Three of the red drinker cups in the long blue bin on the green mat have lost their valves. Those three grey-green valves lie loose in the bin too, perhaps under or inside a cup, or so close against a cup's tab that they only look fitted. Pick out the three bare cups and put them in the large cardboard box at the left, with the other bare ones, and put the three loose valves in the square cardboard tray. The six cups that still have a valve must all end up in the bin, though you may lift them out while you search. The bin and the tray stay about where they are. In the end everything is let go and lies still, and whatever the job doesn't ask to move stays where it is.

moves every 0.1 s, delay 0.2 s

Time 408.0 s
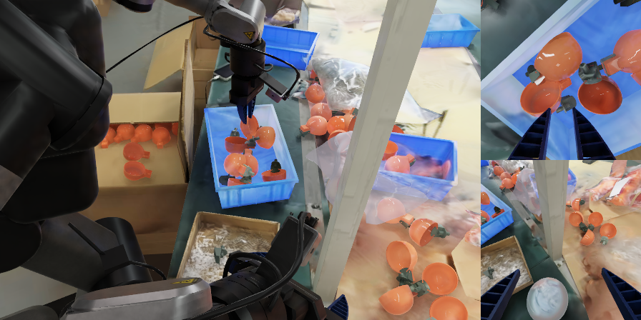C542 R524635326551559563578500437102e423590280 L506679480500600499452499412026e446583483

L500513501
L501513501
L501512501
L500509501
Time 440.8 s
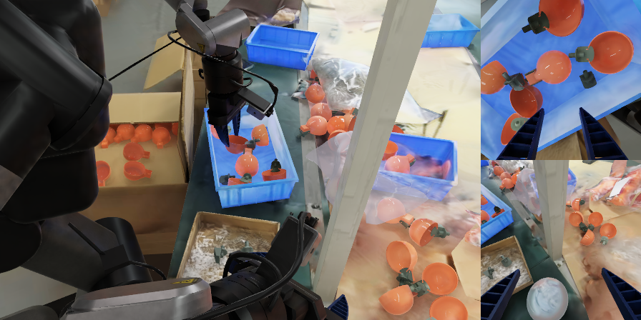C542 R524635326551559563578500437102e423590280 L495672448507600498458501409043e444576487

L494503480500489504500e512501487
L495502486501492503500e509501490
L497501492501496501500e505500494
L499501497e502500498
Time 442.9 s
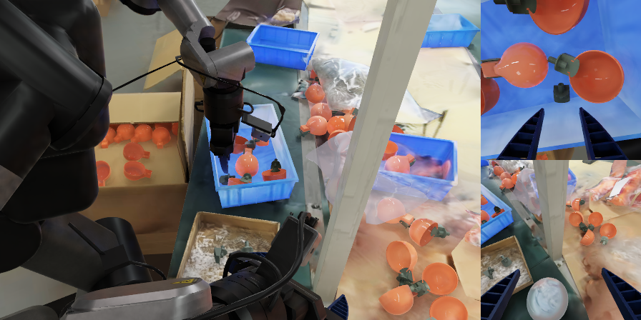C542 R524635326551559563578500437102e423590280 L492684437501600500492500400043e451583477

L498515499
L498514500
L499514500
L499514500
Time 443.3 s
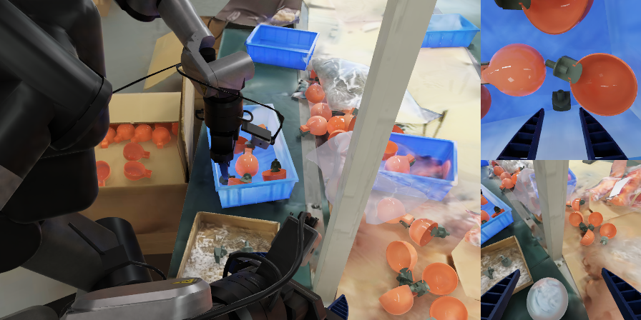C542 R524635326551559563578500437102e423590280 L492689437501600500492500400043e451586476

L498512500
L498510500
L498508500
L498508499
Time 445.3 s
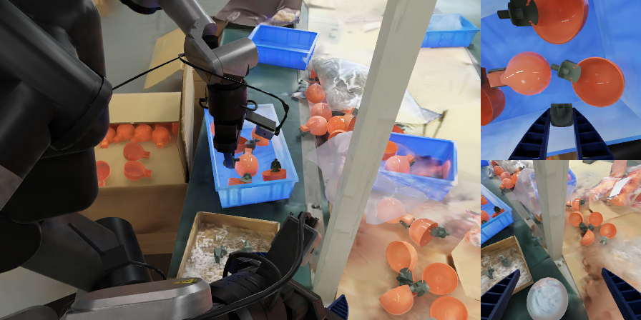C542 R524635326551559563578500437102e423590280 L495680438504600497485498401025e451581478

L510463458494516490490
L511467455494515490490
L510469453494515491490
L510469453494516490490
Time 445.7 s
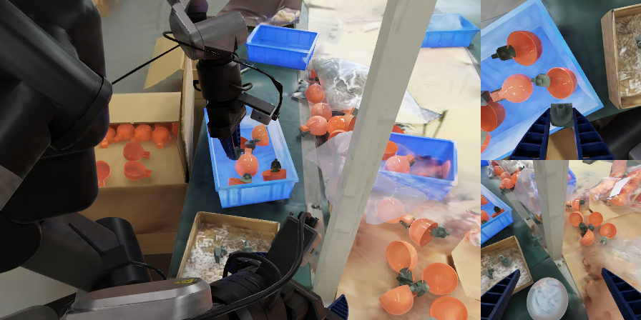C542 R524635326551559563578500437102e423590280 L498664425516598486464493407025e449573482

L506482472497509494490
L501494491
hold
hold
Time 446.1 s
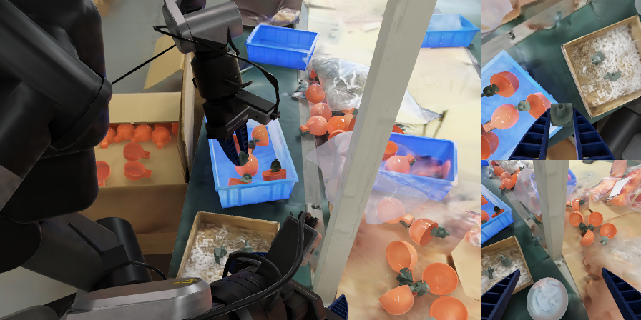C542 R524635326551559563578500437102e423590280 L501654410523595477448492415025e452571479

hold
L501506496499502499490e500506499
L504521481496508496490e501521494
L504540461493514493490e501541486
L498553444490519491490e498556479
L489556431488522489490e492563473
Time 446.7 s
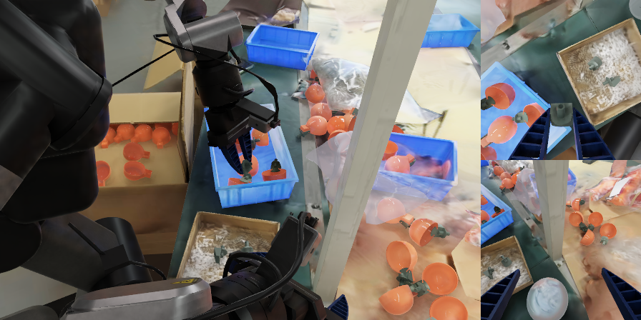C542 R524635326551559563578500437102e423590280 L504660405526592472441492420025e452577477

L481551426488521487490e486562469
L475540428489519487490e483554468
L475526439491516489490e483542472
L481514461494510494490e488525482
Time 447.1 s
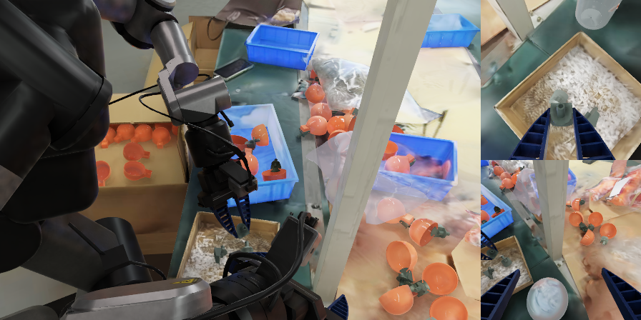C542 R524635326551559563578500437102e423590280 L499681373531579446415497447025e449601466

L491506485497503498490e494510493
L499502498
hold
hold
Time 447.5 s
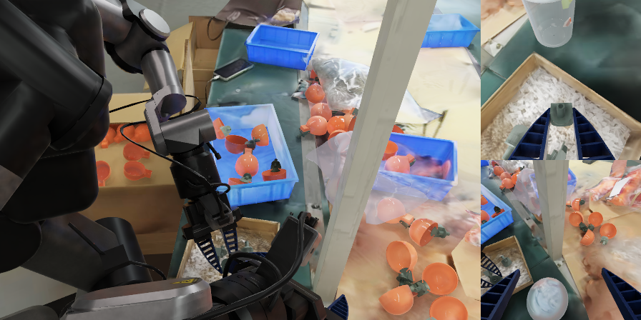C542 R524635326551559563578500437102e423590280 L495685363531574440411500454025e446609460

hold
L499504500
L499508500501500501490
L498509500
L499507499
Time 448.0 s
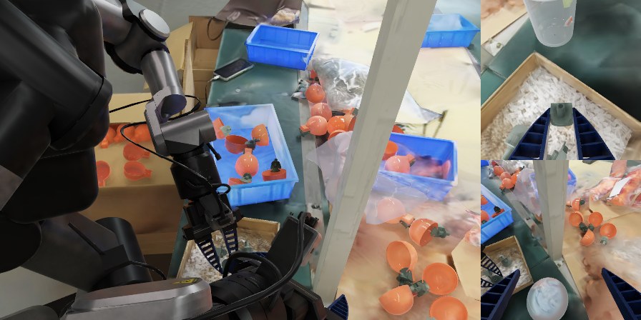C542 R524635326551559563578500437102e423590280 L495686363531574440411500454025e445610459

L499507499
L498507499
L499504500500501500520
L499502500500501500520
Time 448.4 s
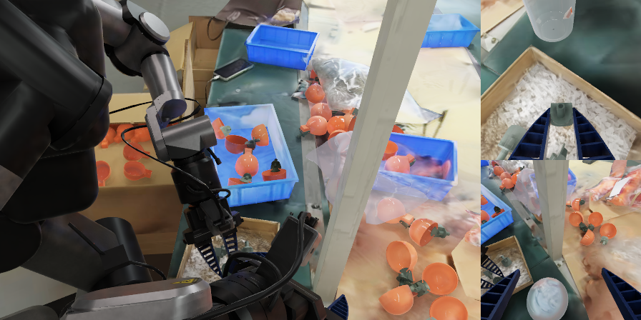C542 R524635326551559563578500437102e423590280 L494689363530575441411499454025e445610458

L500500500500500500516
hold
hold
hold
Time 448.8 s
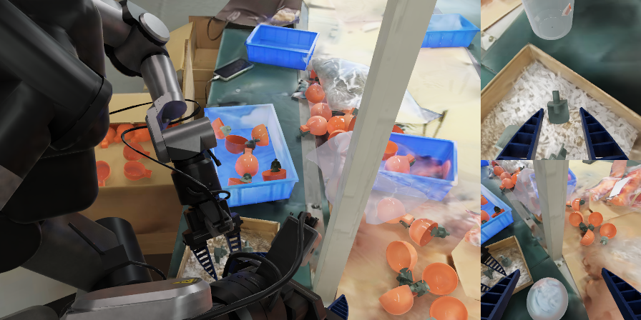C542 R524635326551559563578500437102e423590280 L494690363530575440411499455044e445611458

hold
L498496503
L496492506
L496488512
L495484515
L497474514
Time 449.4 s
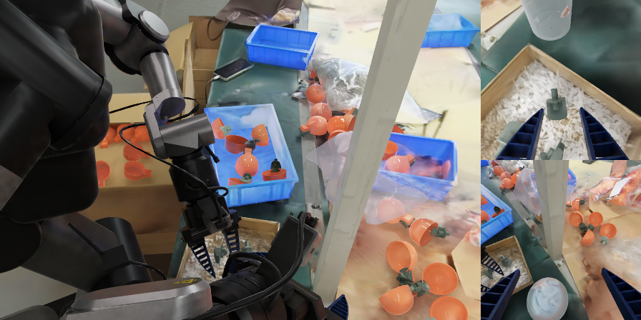C542 R524635326551559563578500437102e423590280 L493687364530575440411499455044e445610461

L498466511
L502462517
L505462525
L508463531
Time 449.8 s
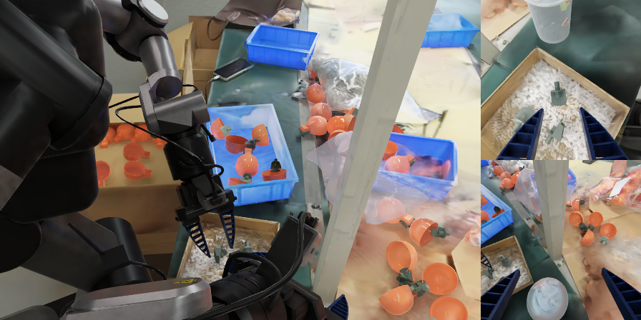C542 R524635326551559563578500437102e423590280 L491674370529574440411498455044e444603470

L508463530
L506479519
L503493506
hold
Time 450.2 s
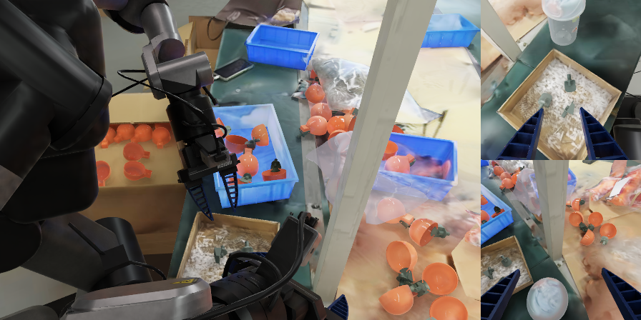C542 R524635326551559563578500437102e423590280 L493662380530575440411499454044e445594479

hold
hold
hold
hold
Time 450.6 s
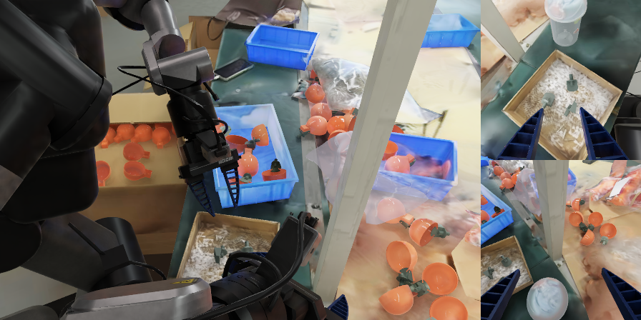C542 R524635326551559563578500437102e423590280 L493661381530575440411499454044e445592480

hold
hold
hold
hold
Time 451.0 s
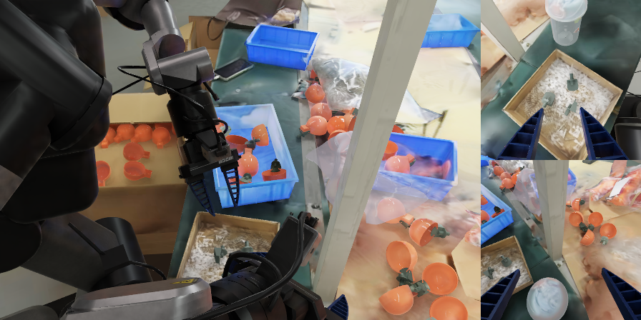C542 R524635326551559563578500437102e423590280 L493661381530575441411499454044e445592480

hold
hold
hold
hold
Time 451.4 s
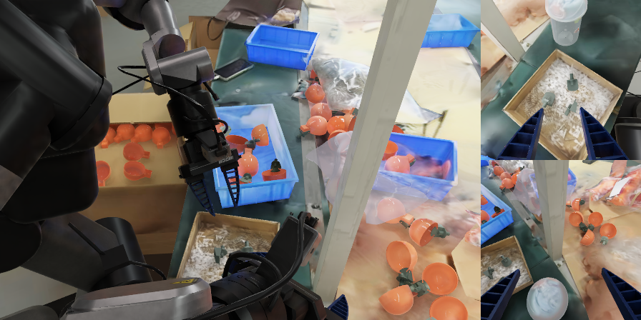C542 R524635326551559563578500437102e423590280 L493661381530575440411499454044e445592480

hold
hold
hold
hold
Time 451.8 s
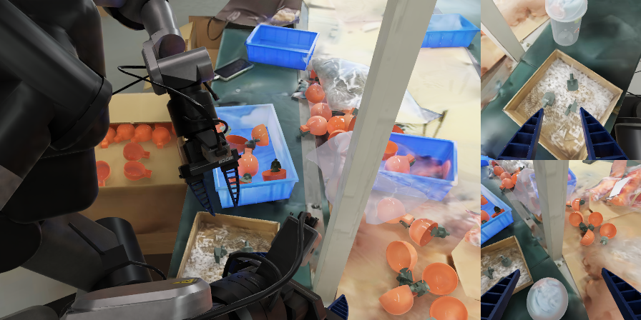C542 R524635326551559563578500437102e423590280 L493661381530575440411499454044e445592480

done
